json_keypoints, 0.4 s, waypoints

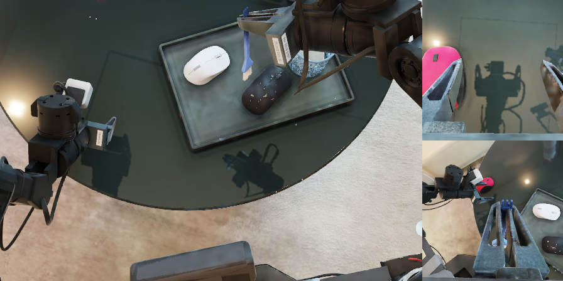R 391 -109 444, 47 71 -52, 62 -69 -38, 6. L 421 169 76, 57 -24 -78, -41 -91 -1, 77. Camera 100 -3 1081, 22 -4 -97, -20 -98 0
{"right": {"points": [333.8, -194.6, 506.4, 382.8, -100.5, 448.8, 398.7, -118.2, 439.1]}, "left": {"points": [352.8, 198.1, 170.6, 401.4, 124.5, 75.7, 441.1, 213.3, 77.1]}}

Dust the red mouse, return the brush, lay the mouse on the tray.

{"right": {"points": [333.9, -194.8, 506.4, 384.6, -102.6, 447.8, 397.0, -116.4, 440.3]}, "left": {"points": [353.0, 281.7, 170.7, 409.9, 211.5, 78.0, 441.3, 303.3, 78.6]}}
